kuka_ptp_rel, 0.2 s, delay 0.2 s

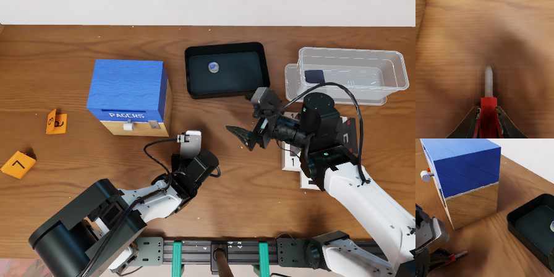R joints 17 76 38 14 -42 -17, 324 -43 205, 47 83 -31, 87 -50 0, 91. L joints -47 95 25 17 -30 -34, 288 81 20, 74 -3 -67, -4 -100 1, 12. Camera 62 33 786, 32 0 -95, 1 -100 0

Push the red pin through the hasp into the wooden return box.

R: GRIP(90.7)
L: PTP_REL {A1 1.25, A2 -8.80, A3 -1.45, A4 -7.18, A5 0.73, A6 1.38}
L: GRIP(0.0)
